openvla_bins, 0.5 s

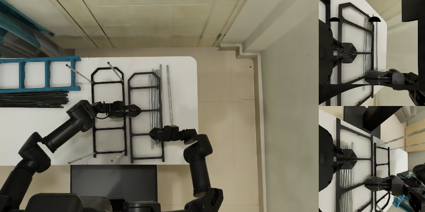R -36 153 1397, -67 10 74, -5 -99 9, 11. L -120 28 1414, 74 3 68, 5 99 -9, 11. Camera 1434, 0 -9 -100

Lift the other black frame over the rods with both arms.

131 127 110 128 123 128 0 132 126 108 128 123 128 0
